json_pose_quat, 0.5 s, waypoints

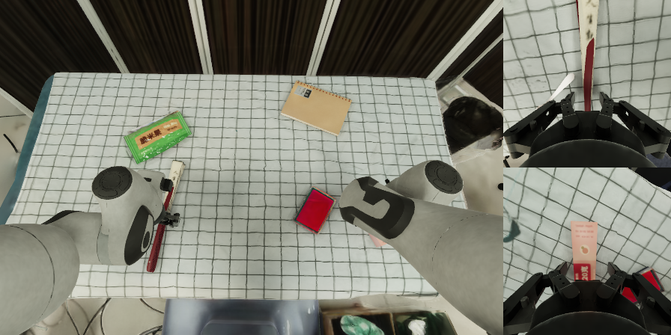R 463 -362 36, 0 1 -100, -44 90 0, 85. L 424 231 28, -2 1 -100, -10 -99 -1, 52. Camera 278 -23 834, 37 1 -93, 4 -100 1
{"right": {"position": [0.463, -0.362, 0.036], "rotation": [0.002, -0.227, 0.974, 0.002], "gripper": 0.085}, "left": {"position": [0.424, 0.231, 0.028], "rotation": [0.006, -0.999, 0.051, 0.012], "gripper": 0.052}}

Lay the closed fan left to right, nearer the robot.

{"right": {"position": [0.470, -0.367, 0.028], "rotation": [0.000, -0.227, 0.974, 0.001]}, "left": {"position": [0.431, 0.230, 0.023], "rotation": [0.000, -0.999, 0.052, 0.000]}}
